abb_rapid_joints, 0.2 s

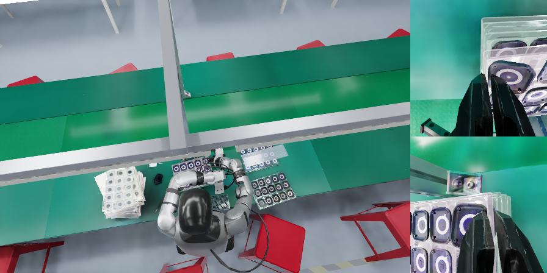R joints -54 -27 22 30 83 55 -15, 380 -50 68, 46 52 -73, 15 -85 -51, 8. L joints -96 5 -97 20 17 10 -75, 273 -71 73, 28 12 -95, -18 98 7, 4. Camera -83 -34 1235, 47 0 -88, -4 -100 -2
T_ROB_R: MoveAbsJ [-54.2,-27.0,21.6,30.3,82.9,55.4,-14.7], vmax, fine, tool0;
T_ROB_R: g_MoveTo 7.7;
T_ROB_L: MoveAbsJ [-95.8,4.5,-96.8,19.6,17.4,10.4,-74.6], vmax, fine, tool0;
T_ROB_L: g_MoveTo 4.5;

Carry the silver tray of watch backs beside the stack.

T_ROB_R: MoveAbsJ [-44.6,-29.0,16.4,18.0,88.6,54.2,-23.6], vmax, fine, tool0;
T_ROB_R: g_MoveTo 0.0;
T_ROB_L: MoveAbsJ [-96.3,3.5,-97.8,14.4,18.6,12.4,-76.2], vmax, fine, tool0;
T_ROB_L: g_MoveTo 0.0;
